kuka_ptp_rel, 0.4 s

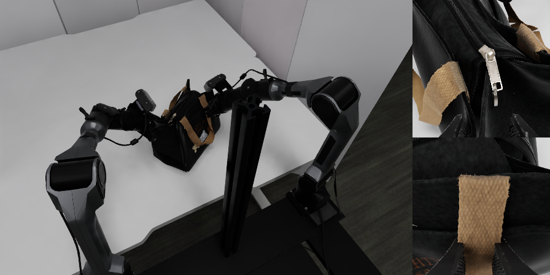R joints 13 90 -51 44 16 -43, 377 -148 154, 57 40 -72, 40 -90 -18, 18. L joints -20 103 -75 -56 48 101, 373 31 182, 18 -73 -66, -98 -12 -13, 28. Camera -274 186 937, 55 -28 -79, -45 -89 0

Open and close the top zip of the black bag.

R: GRIP(0.0)
L: PTP_REL {A1 -4.98, A2 -5.17, A3 -1.50, A4 11.69, A5 -2.28, A6 -24.14}
L: GRIP(24.1)
